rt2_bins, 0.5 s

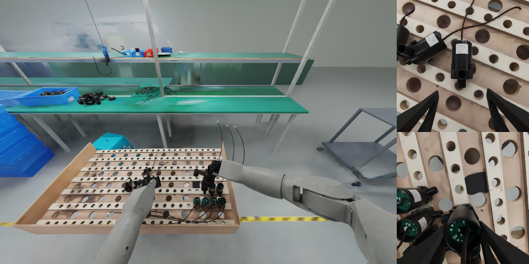R 591 12 122, 5 30 -95, 98 -18 0, 45. L 593 374 100, 45 23 -86, 40 -91 -3, 71. Base. Camera 157 59 927, 77 0 -64, 0 -100 0

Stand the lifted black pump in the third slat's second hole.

0 126 128 123 128 129 127 159 131 127 121 128 129 127 51 128 128 128
